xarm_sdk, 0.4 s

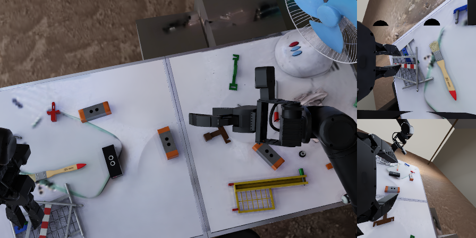R 449 -133 205, 51 68 -53, 18 -69 -70, 107. L 355 380 61, -44 18 -88, -41 -91 2, 32. Camera 150 21 1112, 32 -11 -94, -33 -94 0
right.set_servo_cartesian([449.3, -132.5, 205.3, -127.1, -28.2, -17.2])
right.set_gripper_position(847)
left.set_servo_cartesian([354.6, 379.9, 61.2, 178.8, 28.1, -24.5])
left.set_gripper_position(251)

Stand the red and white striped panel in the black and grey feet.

right.set_servo_cartesian([449.4, -132.7, 205.3, -127.1, -28.3, -17.2])
right.set_gripper_position(845)
left.set_servo_cartesian([353.6, 396.3, 62.4, 181.2, 30.1, -22.4])
left.set_gripper_position(240)
